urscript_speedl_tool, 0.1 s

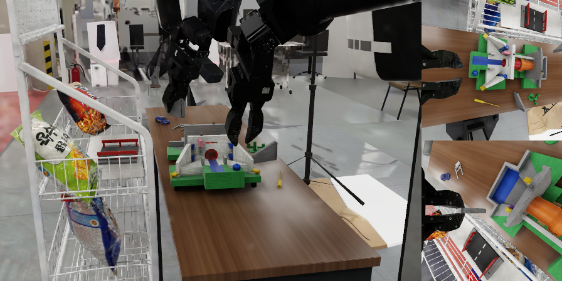R -118 292 1307, -33 89 32, -73 -3 -68, 9. L 66 276 929, -8 91 41, 98 0 19, 19. Camera 438, 0 29 96, 100 0 0

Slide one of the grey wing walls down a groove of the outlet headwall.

speedl(in_tool([0.061, 0.032, -0.033, 0.00, 0.00, 0.00]), a=5) # right
rq_move(255) # right
speedl(in_tool([0.000, 0.000, 0.000, 0.00, 0.00, 0.00]), a=5) # left
rq_move(202) # left
